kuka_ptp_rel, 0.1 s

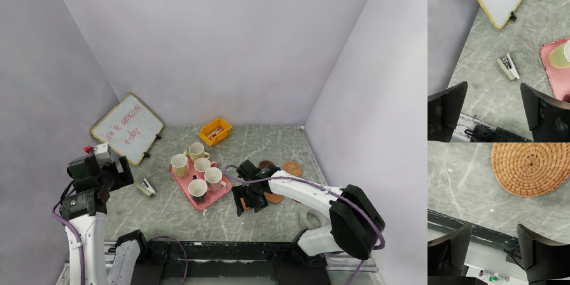R joints 41 84 51 -48 -9 26, 154 -121 67, 3 21 -98, 26 -95 -20, 75. L joints 22 41 54 -49 1 1, 209 385 244, 76 28 -58, 35 -94 0, 87. Camera -120 8 816, 66 2 -75, 1 -100 -1

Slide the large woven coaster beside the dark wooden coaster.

R: PTP_REL {A1 -0.30, A2 1.33, A3 0.68, A4 -0.90, A5 0.42, A6 2.33}
R: GRIP(75.9)
